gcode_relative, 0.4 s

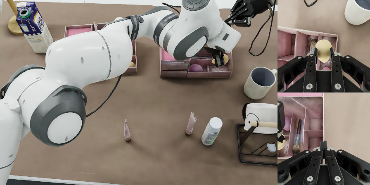R 740 -228 118, -4 64 -77, 100 6 0, 3. L 607 -207 80, 18 -38 -91, -98 -16 -13, 29. Camera -5 -3 863, 50 8 -86, 9 -99 -4

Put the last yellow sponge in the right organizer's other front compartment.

T1 G91 G1 X0.0 Y0.0 Z0.0 A0.0 B0.0 C0.0 S0.1
T2 G91 G1 X-0.6 Y-0.6 Z0.4 A-0.1 B0.0 C-0.1 S0.0
